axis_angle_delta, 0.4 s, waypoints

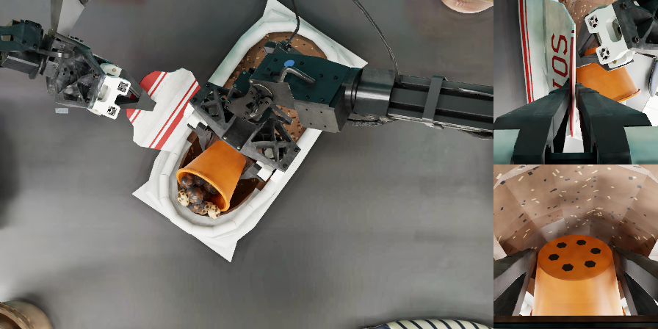R 23 30 53, -39 26 -88, -59 -81 2, 57. L 94 137 129, -20 -74 -64, -36 -55 75, 1. Camera 3 0 868, 1 0 -100, 1 -100 0

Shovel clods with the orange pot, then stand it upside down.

right position: 2.6 -2.1 3.9; rotation: 0.55 0.83 -0.02 7.6; gripper: 1.6
left position: 0.0 0.0 0.0; gripper: 0.0
